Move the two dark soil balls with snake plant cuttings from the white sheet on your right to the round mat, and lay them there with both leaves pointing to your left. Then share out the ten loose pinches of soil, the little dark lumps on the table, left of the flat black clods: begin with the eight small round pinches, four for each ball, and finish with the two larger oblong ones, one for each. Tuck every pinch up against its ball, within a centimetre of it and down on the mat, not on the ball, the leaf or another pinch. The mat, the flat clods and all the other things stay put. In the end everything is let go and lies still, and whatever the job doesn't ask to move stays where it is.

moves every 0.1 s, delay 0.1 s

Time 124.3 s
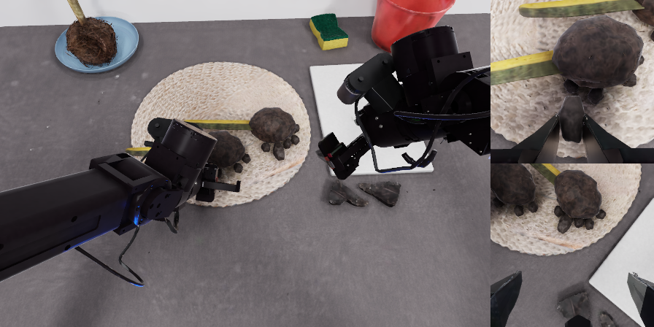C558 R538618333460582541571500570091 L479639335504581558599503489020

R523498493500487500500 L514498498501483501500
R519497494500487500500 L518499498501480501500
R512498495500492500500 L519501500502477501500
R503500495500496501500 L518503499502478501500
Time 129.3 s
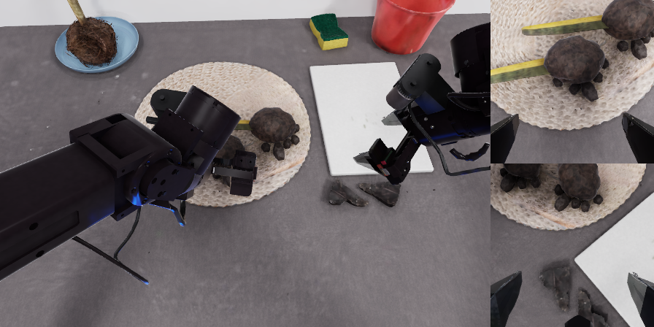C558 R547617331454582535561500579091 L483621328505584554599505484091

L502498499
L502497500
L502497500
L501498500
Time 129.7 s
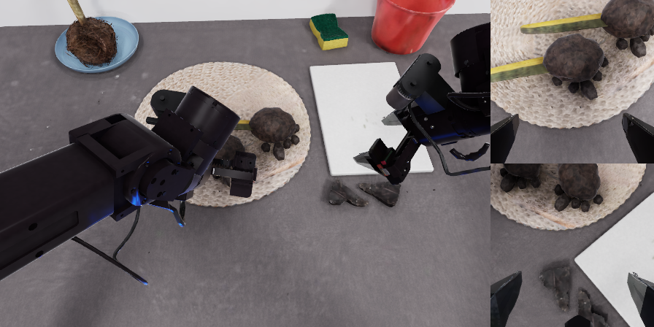C558 R547617331454582535561500579091 L483621327506584554599504483091

L501498500
hold
hold
hold
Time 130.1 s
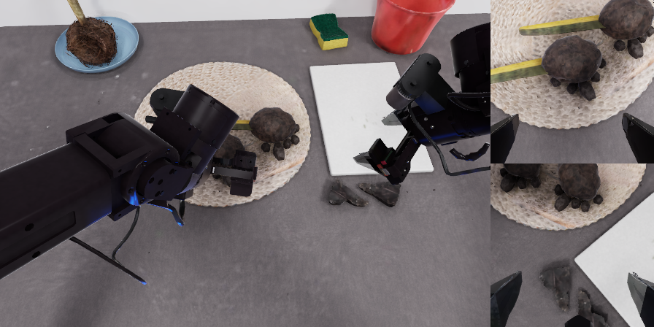C558 R547617331454582535561500579091 L483620328507584554598503483091

hold
hold
hold
hold
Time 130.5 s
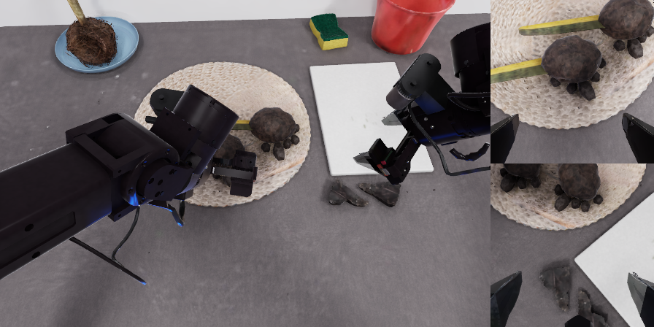C558 R547617331454582535561500579091 L483620327507584554598503483091

hold
hold
hold
hold
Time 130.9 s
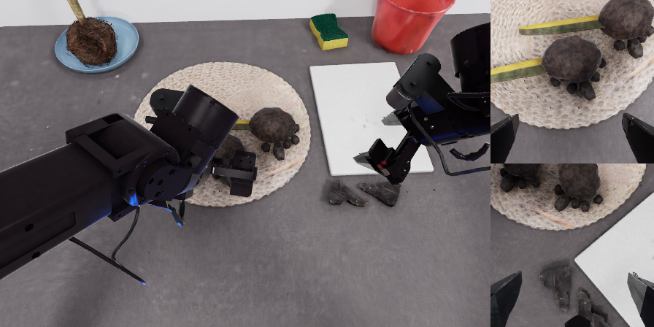C558 R547617331454582535561500579091 L483620327507584554598503483091

hold
hold
hold
hold
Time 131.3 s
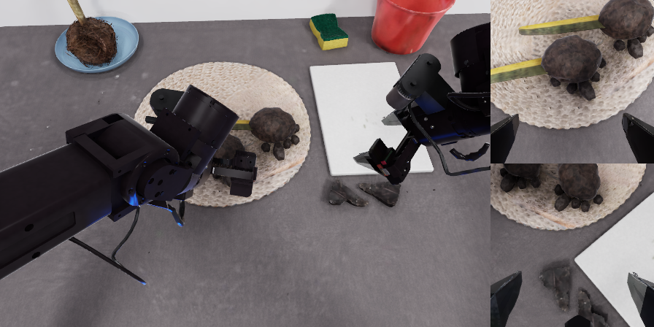C558 R547617331454582535561500579091 L483620327507584554598503483091

done
